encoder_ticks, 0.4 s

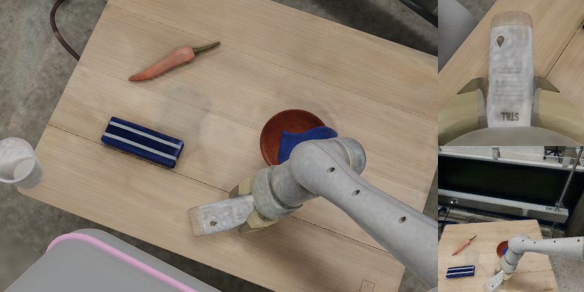R joints -17 52 61 100 -15 55 -85, 367 44 51, -32 41 -85, 79 62 0, 54. Camera 149 -7 1310, 25 11 -96, 41 -91 0
1859,2641,2743,3188,1880,2670,1076,54

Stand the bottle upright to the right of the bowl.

1892,2463,2737,3274,1754,2701,1167,14
